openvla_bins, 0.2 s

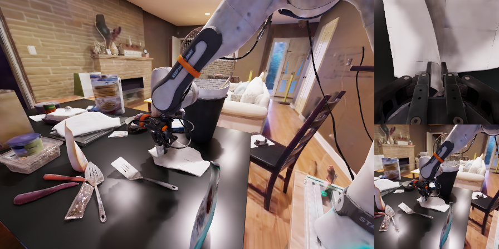R -106 116 643, -4 92 40, 86 23 -45, 18. Camera 431, 4 -91 -41

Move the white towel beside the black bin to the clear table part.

128 128 128 128 128 128 0
